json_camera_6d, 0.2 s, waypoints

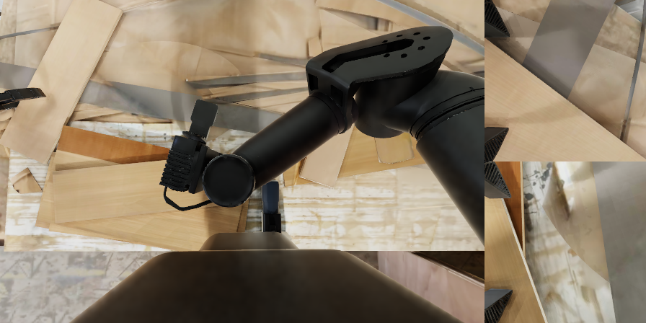R -127 0 538, -11 1 99, 95 28 11, 103. L -684 -214 566, 8 -48 87, 96 -20 -20, 103. Camera 561, 2 -5 -100
{"right": {"position": [-0.127, 0.000, 0.538], "rotation": [0.281, -0.959, 0.041, 0.953, 0.283, 0.105], "gripper": 0.103}, "left": {"position": [-0.684, -0.214, 0.566], "rotation": [-0.274, -0.854, -0.443, 0.958, -0.203, -0.200], "gripper": 0.103}}

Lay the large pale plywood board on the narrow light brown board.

{"right": {"position": [-0.126, 0.000, 0.541], "rotation": [0.283, -0.958, 0.042, 0.953, 0.286, 0.104], "gripper": 0.103}, "left": {"position": [-0.665, -0.226, 0.565], "rotation": [-0.224, -0.884, -0.410, 0.965, -0.143, -0.219], "gripper": 0.103}}
